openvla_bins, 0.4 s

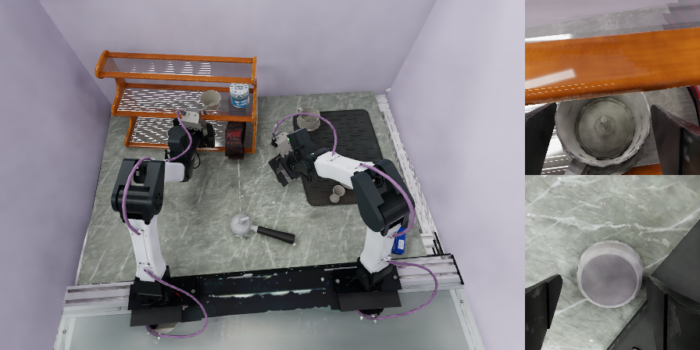R 88 -10 1052, -39 1 92, 75 -58 32, 80. L -226 -169 1089, 19 -75 64, 98 17 -8, 87. Camera 957, 0 -45 -89

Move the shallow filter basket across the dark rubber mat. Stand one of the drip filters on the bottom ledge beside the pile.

131 117 100 130 127 130 234 124 137 104 132 128 128 255
